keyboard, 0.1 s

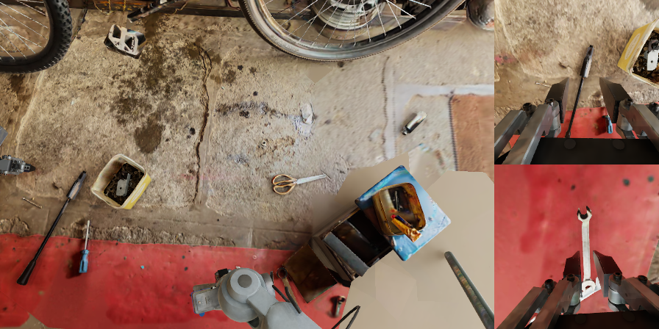R -54 979 -94, -20 98 -4, -20 0 98, 17. L -521 804 196, 7 99 14, 99 -5 -15, 36. Camera 1028, 2 97 25, 100 -2 0

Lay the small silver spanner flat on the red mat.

R> a3 f4 s4 x17 L> x1
